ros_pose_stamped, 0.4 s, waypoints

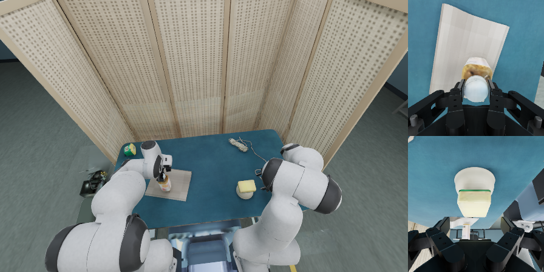R 347 -389 138, 0 79 -61, -100 0 0, 85. L 428 226 191, -1 3 -100, -100 -1 1, 36. Camera -50 -19 1123, 64 -4 -77, -10 -100 -3
right_pose: {position: {x: 0.3473, y: -0.3888, z: 0.1381}, orientation: {x: -0.633, y: 0.637, z: 0.311, w: 0.310}}
right_gripper: {position: 0.0847}
left_pose: {position: {x: 0.4275, y: 0.2262, z: 0.1911}, orientation: {x: -0.711, y: 0.703, z: 0.014, w: 0.005}}
left_gripper: {position: 0.0361}

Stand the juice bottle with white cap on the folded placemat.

right_pose: {position: {x: 0.3473, y: -0.3889, z: 0.1382}, orientation: {x: -0.633, y: 0.638, z: 0.311, w: 0.310}}
left_pose: {position: {x: 0.4406, y: 0.2213, z: 0.1791}, orientation: {x: -0.705, y: 0.709, z: -0.001, w: -0.001}}
left_gripper: {position: 0.0002}
